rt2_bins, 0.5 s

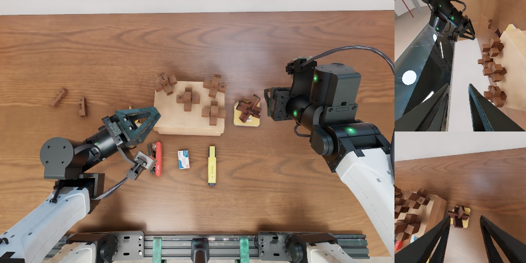R 379 -191 171, 66 21 -72, 14 -98 -16, 52. L 304 102 232, 53 -85 5, 11 1 -99, 35. Camera 145 4 705, 25 1 -97, 0 -100 -1

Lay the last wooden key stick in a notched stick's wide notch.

0 133 74 106 130 110 136 108 128 128 128 128 128 128 154
